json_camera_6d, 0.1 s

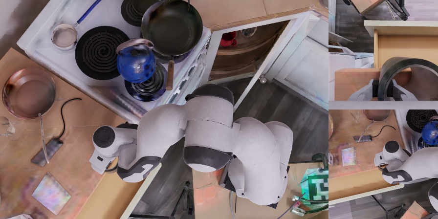R -186 155 1534, 0 25 97, -54 81 -21, 12. Camera 1569, 0 -25 -97
{"arm": {"position": [-0.186, 0.155, 1.534], "rotation": [0.839, 0.527, -0.134, -0.544, 0.812, -0.210], "gripper": 0.012}}

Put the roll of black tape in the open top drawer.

{"arm": {"position": [-0.185, 0.153, 1.525], "rotation": [0.840, 0.526, -0.136, -0.543, 0.813, -0.211], "gripper": 0.000}}
